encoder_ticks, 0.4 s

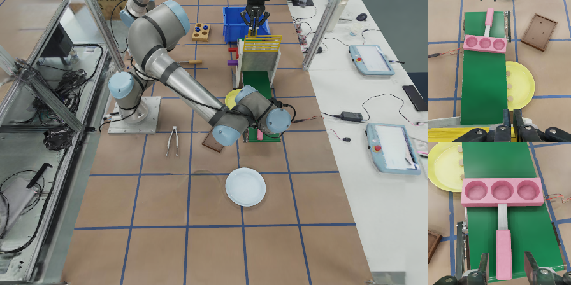R joints 52 -57 75 -93 -64 -125, 651 -563 158, 6 50 -87, 99 -13 0, 42. L joints -116 -128 -43 -88 68 65, 611 -188 366, -1 -41 -91, -100 3 0, 8. Camera 427 -1124 998, 0 50 -87, 100 -1 -1
2643,1404,2906,991,1322,621,42,727,589,1563,1045,2823,2784,8

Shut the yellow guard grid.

2643,1404,2906,991,1322,621,42,755,630,1500,1053,2823,2813,8
